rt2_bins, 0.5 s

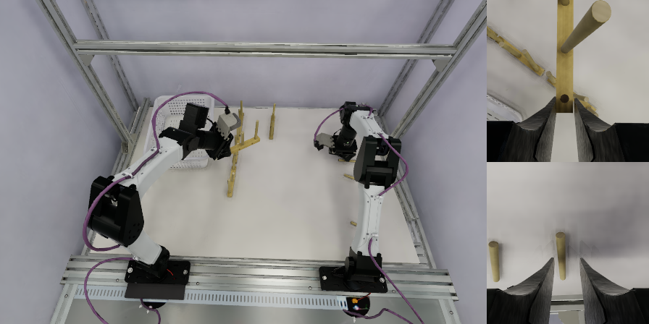R 473 -368 23, -1 -1 -100, 100 -4 -1, 26. L 364 100 192, 43 -65 -63, -84 -55 1, 18. Camera -181 15 928, 56 3 -83, 4 -100 -1

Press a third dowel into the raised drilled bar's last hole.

0 128 128 128 128 128 128 176 128 128 128 128 128 128 255
